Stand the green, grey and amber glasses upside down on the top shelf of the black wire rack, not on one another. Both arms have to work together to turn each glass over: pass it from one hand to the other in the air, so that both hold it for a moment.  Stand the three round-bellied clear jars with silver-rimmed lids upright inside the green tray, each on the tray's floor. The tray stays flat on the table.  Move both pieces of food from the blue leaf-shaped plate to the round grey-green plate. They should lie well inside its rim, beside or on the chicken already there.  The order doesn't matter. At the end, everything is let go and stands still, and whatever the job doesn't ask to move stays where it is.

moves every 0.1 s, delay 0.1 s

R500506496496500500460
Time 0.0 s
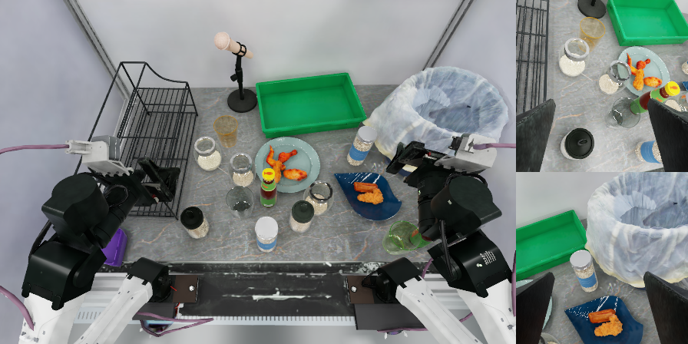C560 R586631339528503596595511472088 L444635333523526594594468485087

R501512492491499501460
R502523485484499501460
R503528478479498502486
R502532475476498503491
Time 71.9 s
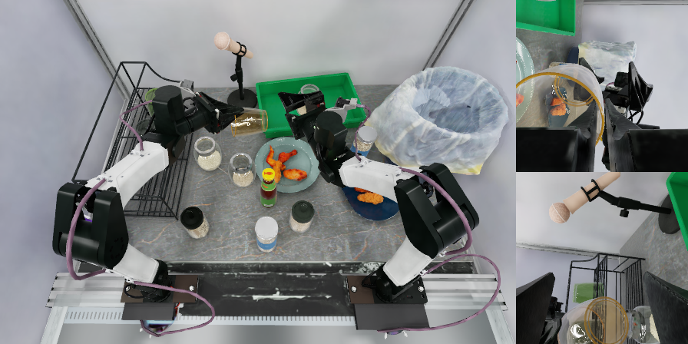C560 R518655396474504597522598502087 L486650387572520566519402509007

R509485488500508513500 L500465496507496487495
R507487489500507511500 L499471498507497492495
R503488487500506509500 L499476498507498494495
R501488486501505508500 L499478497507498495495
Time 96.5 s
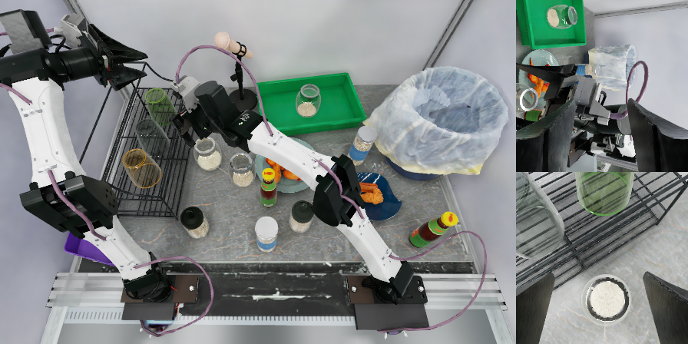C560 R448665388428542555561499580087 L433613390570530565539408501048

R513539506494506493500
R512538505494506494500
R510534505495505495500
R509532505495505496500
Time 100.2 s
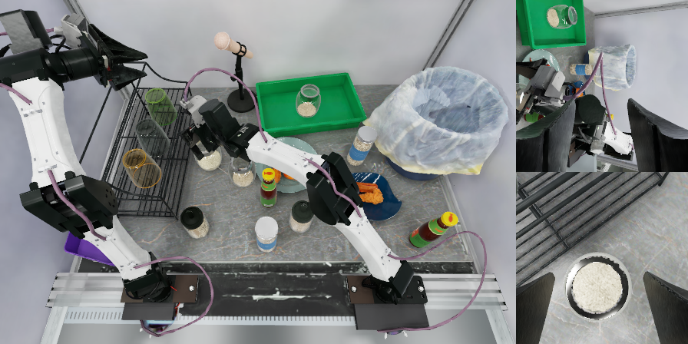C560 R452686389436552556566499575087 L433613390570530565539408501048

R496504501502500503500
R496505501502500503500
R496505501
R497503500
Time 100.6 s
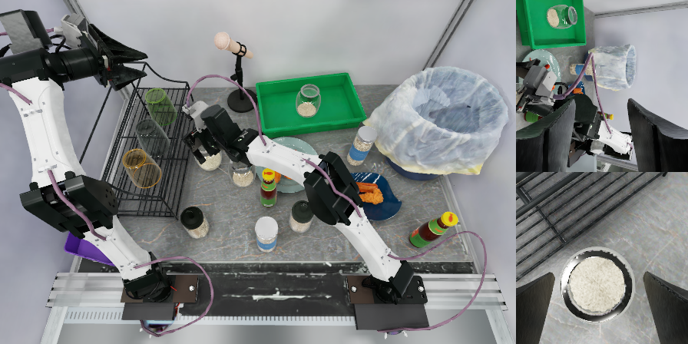C560 R452690389436552557566500575087 L433613390570530565539408501048

R497504500
R498507500
R498510499
R498512499
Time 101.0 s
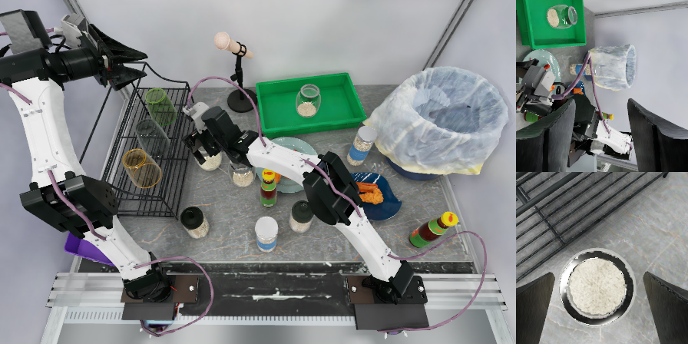C560 R452691390435550557566500575087 L433613390570530565539408501048

R498510499
R498507500
R498506500
R498506499
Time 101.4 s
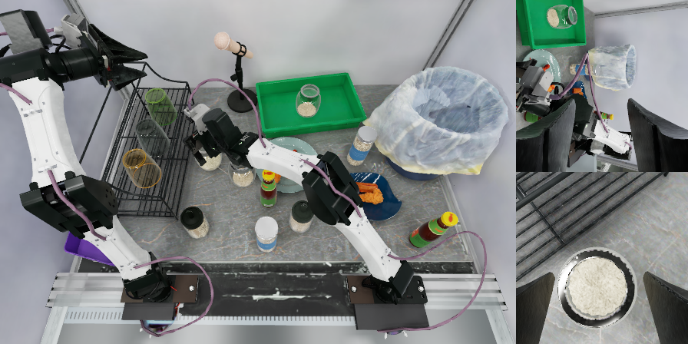C560 R452692390435550557566500575087 L433613390570530565539408501048

R499507499
R499507499
R499508498
R499508498
R499508498
R499507498
R499507499
R499507499
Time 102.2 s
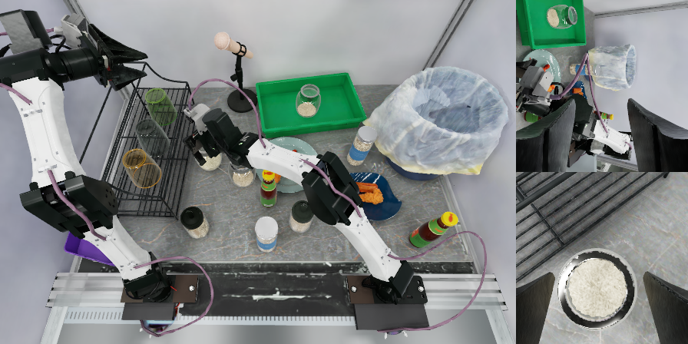C560 R452692390435549558566500575087 L433613390570530565539408501048

R500506499
R500503499
hold
hold
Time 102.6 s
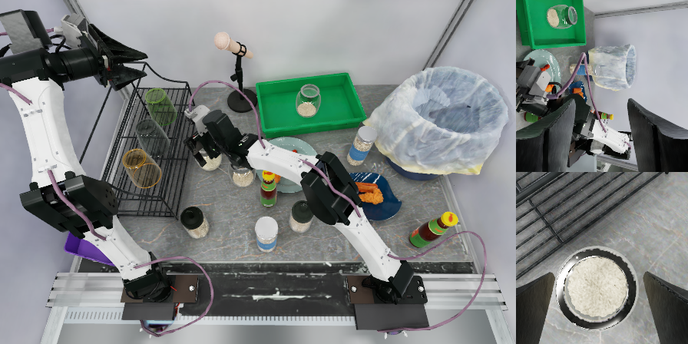C560 R452694390435550557566500575087 L433613390570530565539408501048

hold
R499500499500500500460
R499500499500500500460
R499500500500500500460
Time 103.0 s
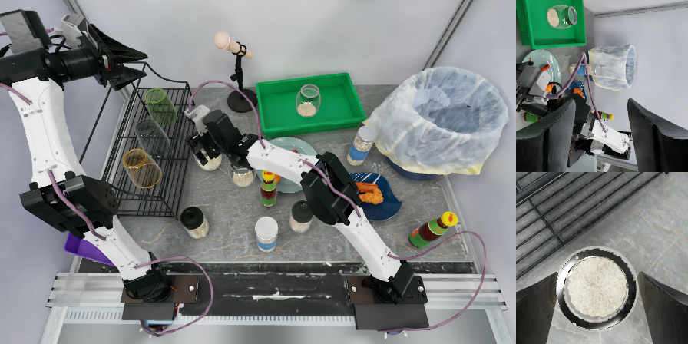C560 R452693390435549558566500575071 L433613390570530565539408501048

R502504499499500498460
R502504499499500498460
R502504499499500498460
R502495498
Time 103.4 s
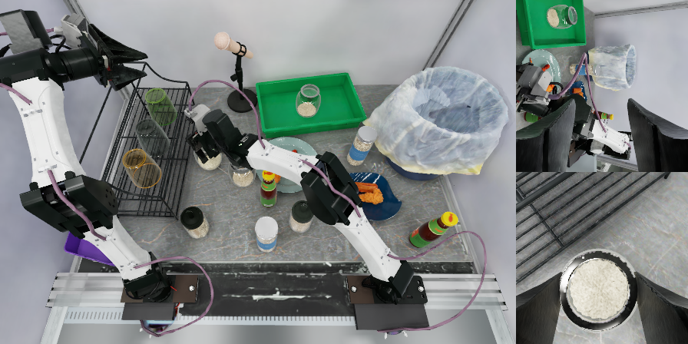C560 R451693390434548558566500575066 L433613390570530565539408501048

R502487498
R502473499500500499490
R502459499
R501445500
R498433501503500503490
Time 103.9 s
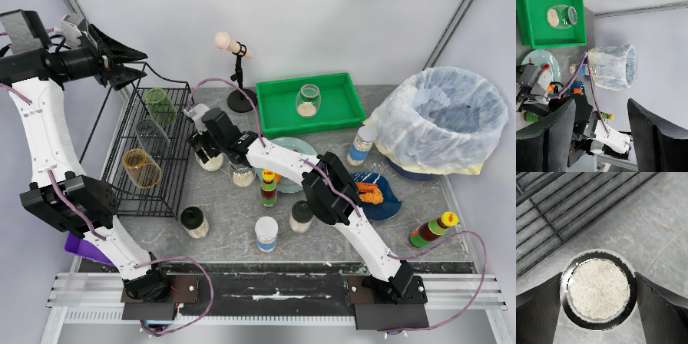C560 R453692389437553556566500575066 L433613390570530565539408501048

R506429511505502506490
R517434519506504507490
R518449516505503506490
R527446522505505506490
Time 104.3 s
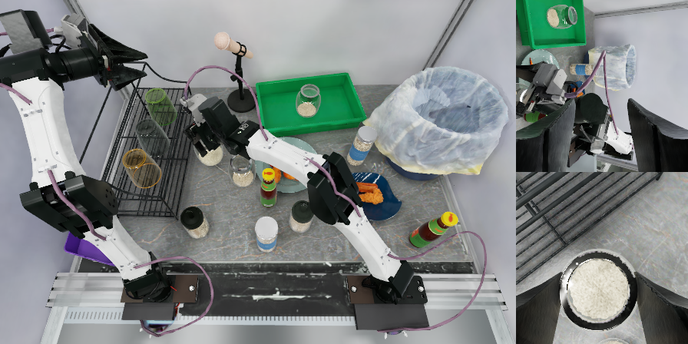C560 R454685390438555556567500574066 L433613390570530565539408501048

R530437526507505508490
R528433522508504509490
R518431514509501510490
R519425514510501510490
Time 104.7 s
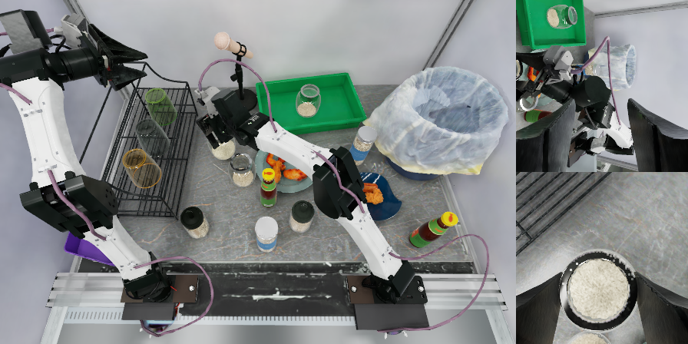C560 R464686398444557559572500569066 L433613390570530565539408501048

R509426508510499510490
R516424512510500510490
R509427506510498510490
R506429505510498510490
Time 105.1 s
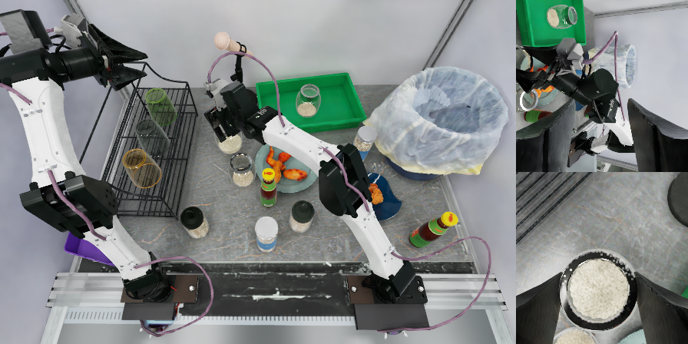C560 R469683402446557561575500566066 L433613390570530565539408501048

R508427507511498510490
R504429504511498510490
R512424509511499510490
R510425508511498509490
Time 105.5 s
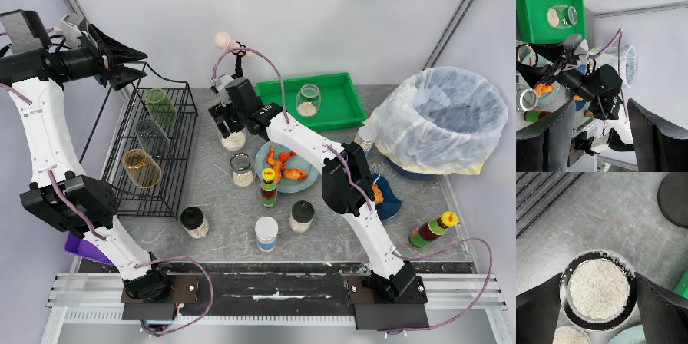C560 R472682404446557562576501565066 L433613390570530565539408501048

R508426506511498509490
R503427503511497509490
R497425500512496510490
R495424499513496510490
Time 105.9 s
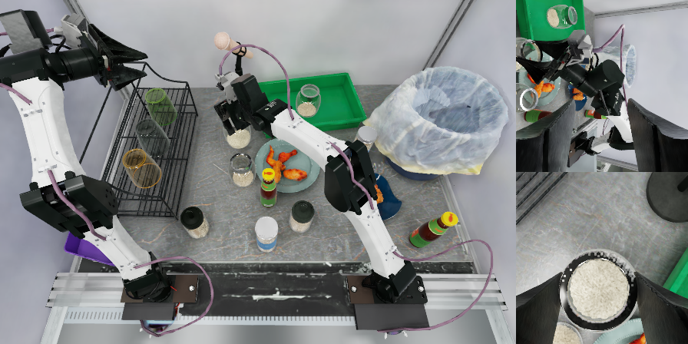C560 R477682406448558562577501563066 L433613390570530565539408501048

R494424500513496511490
R494423500513496511490
R495424500513496511490
R494424500513496511490
R494424500513496511490
R494424500513496510490
R494424500513497510490
R494424500513497510490
R500500500500500500490
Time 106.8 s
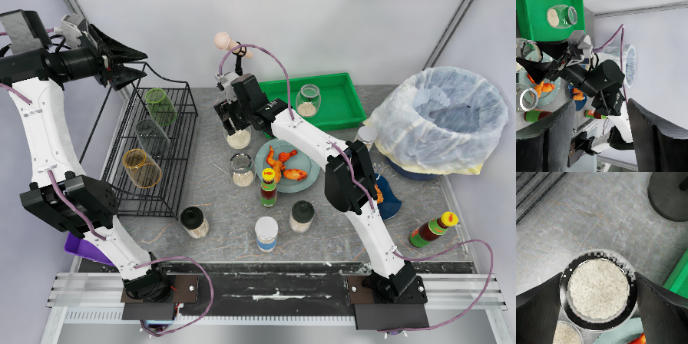C560 R476682405448559562577501564066 L433613390570530565539408501048

R500500500
R499498500
R498494500
R498487501503499502490
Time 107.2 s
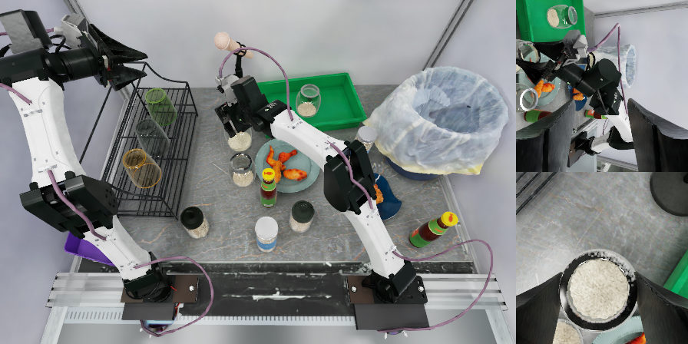C560 R477685405449561560577501564066 L433613390570530565539408501048

R497481502504499503490
R496479503504499504490
R496477503505499504490
R496477504505499504490
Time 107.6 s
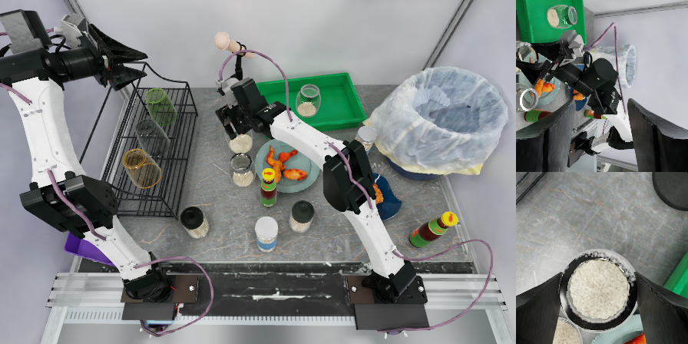C560 R477687404450563560577501564066 L433613390570530565539408501048

R495472504505499504490
R495467504505499504490
R496459504505500505490
R496449505506500506490
R496441505507500507490
R497438505507500508490
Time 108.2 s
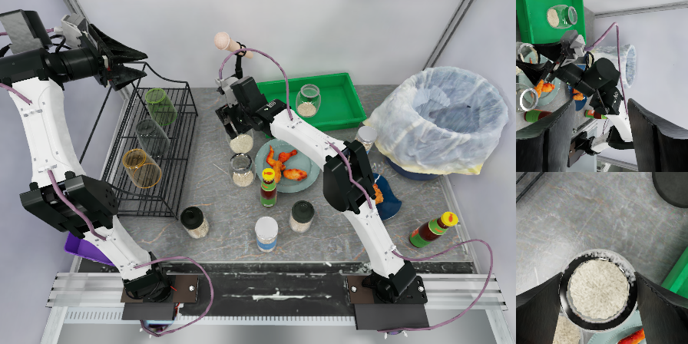C560 R478685404450564559577501564066 L433613390570530565539408501048

R499439504507501508490
R501439502506501508490
R503438502507501508490
R505433503507502509490
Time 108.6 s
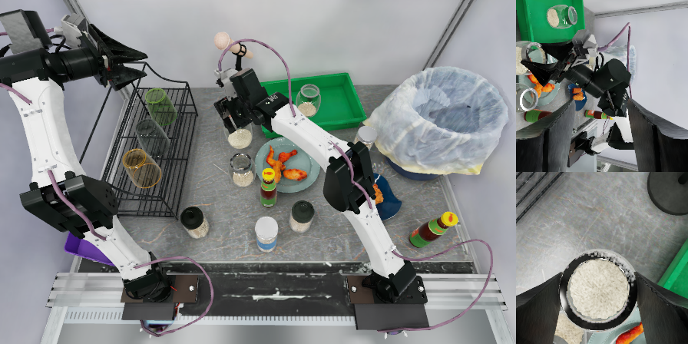C560 R478679404450562560577502563066 L433613390570530565539408501048

R507430505508502511490
R509426505509503511490
R510424506510503512490
R508427503510501511490
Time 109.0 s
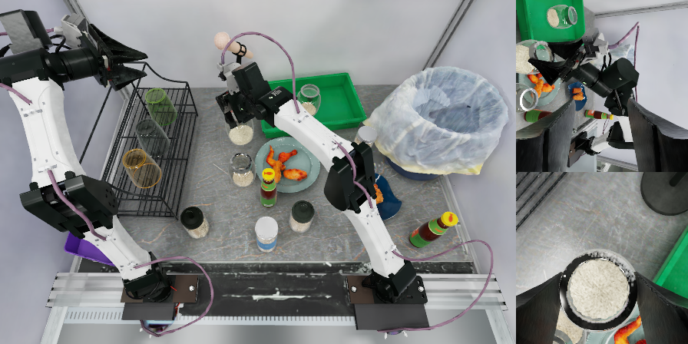C560 R480675405450562561579504561066 L433613390570530565539408501048

R504429502511500511490
R505422502512500512490
R503422500512500512490
R503422500512500512490
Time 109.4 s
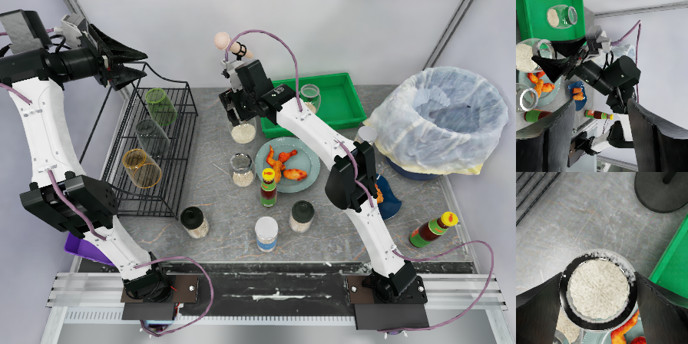C560 R482674406451562561580504559066 L433613390570530565539408501048

R502422499512500512490
R501423499512499512490
R500424498512499512490
R500425499512499511490
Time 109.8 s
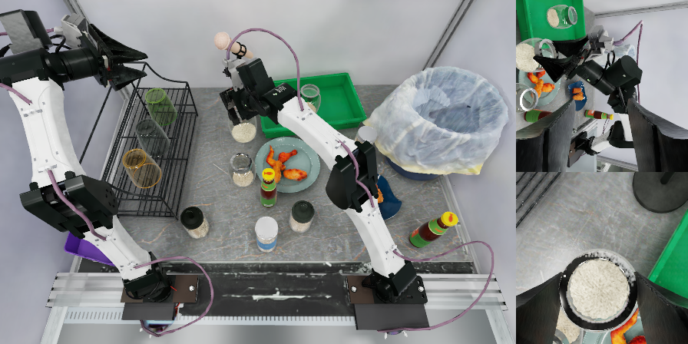C560 R482673406451562562581505559066 L433613390570530565539408501048

R500426499512499511490
R500426499512499511490
R500428499512499511490
R505421501512500512490
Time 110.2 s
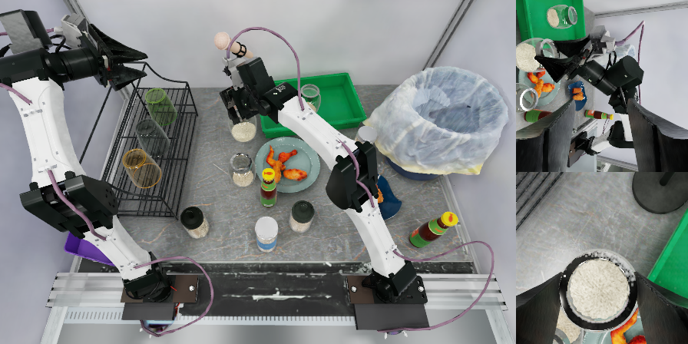C560 R482672406451562562581505559066 L433613390570530565539408501048

R505421501512500512490
R505422501512500512490
R503424500513499512490
R501428498512498511490
R500428497512498511490
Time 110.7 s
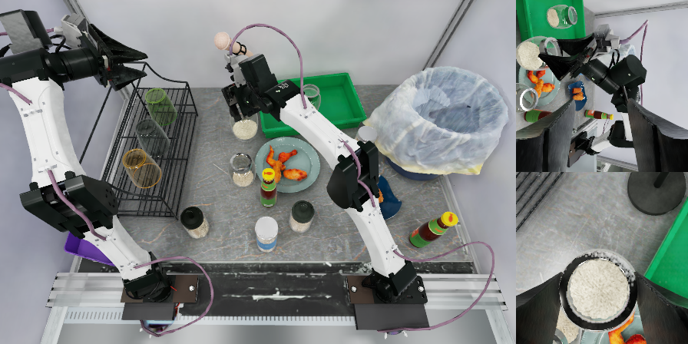C560 R483670407451561563582506558066 L433613390570530565539408501048

R505423499513499512490
R505424500512499512490
R505424500512499512490
R503427499512499511490
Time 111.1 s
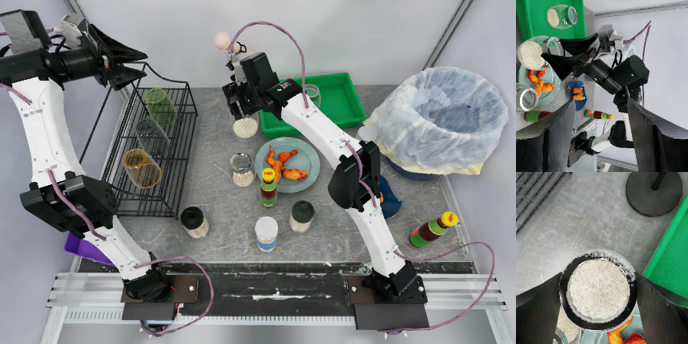C560 R484669408451560564582506557066 L433613390570530565539408501048

R507422501513500513490
R505422499513499513490
R504422499513499512490
R503425498513499512490
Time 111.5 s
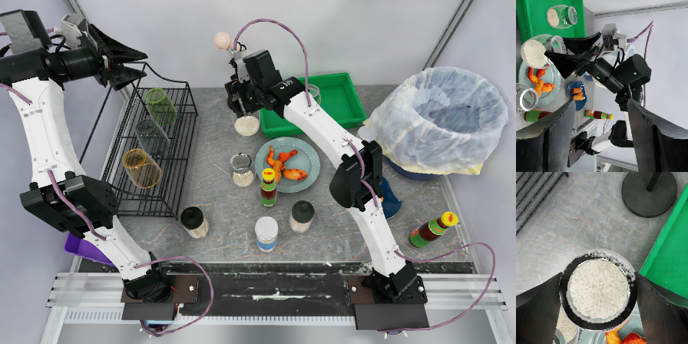C560 R486667409452559565583506556066 L433613390570530565539408501048

R507423501513499513490
R505425500513499512490
R505425500513499512490
R503427499513499512490
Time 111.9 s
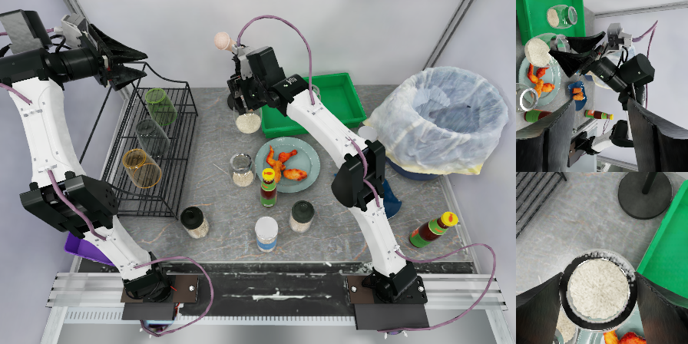C560 R488665410452558565583507555066 L433613390570530565539408501048

R500427497513498511490
R499427496513498511490
R499427496513498511490
R499427496513498511490
R499427496513498511490
R499428496513498511490
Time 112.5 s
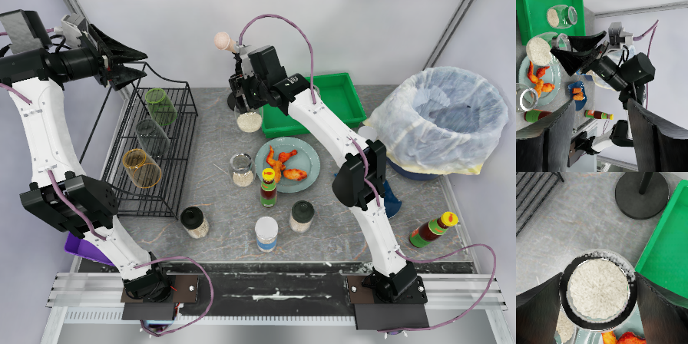C560 R488665410452558566583507555066 L433613390570530565539408501048

R508425502513499512490
R518429508513500512490
R528441518512502511490
R536453526511504510490
